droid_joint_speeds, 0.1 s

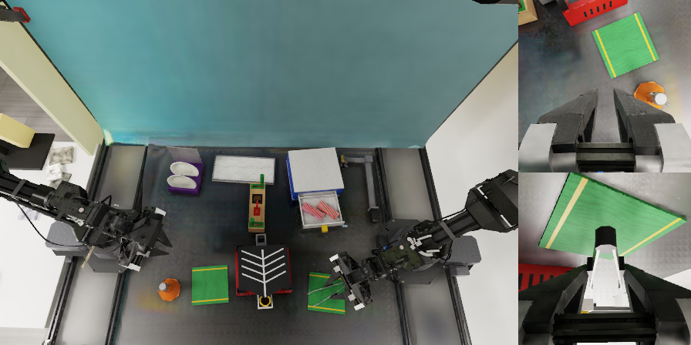R joints 28 -12 69 11 -5 172, -129 -211 46, -26 54 -80, -91 -42 2, 32. L joints -16 -51 53 1 53 -1, -59 251 213, -15 -55 -82, -97 26 0, 14. Camera -232 8 1034, 44 1 -90, 4 -100 1

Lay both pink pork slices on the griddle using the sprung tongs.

[-0.22, -0.46, -0.16, -0.14, 0.73, -0.38, 0.52, 0.00, 0.00, 0.00, 0.00, 0.00, 0.00, 0.75]
